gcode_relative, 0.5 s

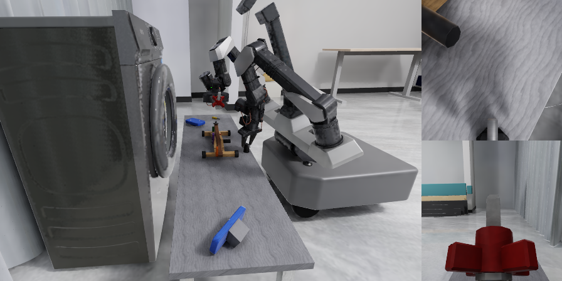R 291 28 535, 5 98 -17, 100 -5 0, 19. L 150 39 339, 12 -21 -97, -88 -47 0, 35. Camera 451 1023 770, -12 -92 -37, -99 13 -1

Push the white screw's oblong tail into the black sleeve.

T1 G91 G1 X0.0 Y0.0 Z0.0 A0.0 B0.0 C0.0 S0.0
T2 G91 G1 X0.3 Y0.1 Z-0.8 A0.0 B0.0 C0.0 S0.0
